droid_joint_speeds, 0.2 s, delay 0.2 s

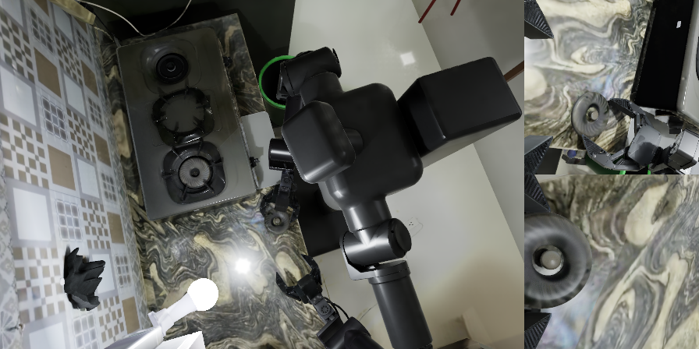R joints 8 -31 61 -113 -7 39 -5, 162 66 -2, 32 55 -77, 86 -50 0, 103. L joints 44 92 -25 -111 28 -27 -7, 177 230 115, 24 -73 -64, -95 -31 0, 103. Camera 256 168 1394, -7 -21 -97, -96 30 0

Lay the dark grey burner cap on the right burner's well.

[0.00, 0.00, 0.00, 0.01, 0.00, -0.01, 0.00, 0.00, 0.00, 0.00, 0.00, 0.00, 0.00, 0.00, 0.00, 0.00]
